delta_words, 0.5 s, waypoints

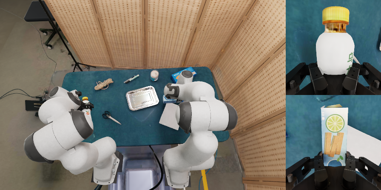R 260 1102 550, 0 100 0, 4 0 -100, 44. L -424 1070 432, 28 96 3, 92 -28 28, 33. Camera 1203, -1 88 47, 100 1 0

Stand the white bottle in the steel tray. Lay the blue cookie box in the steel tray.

R left 186 down 2 away 52 ccw 9 close 40 L right 59 up 19 away 25 tipaway 13 cw 24 tipright 18 close 33
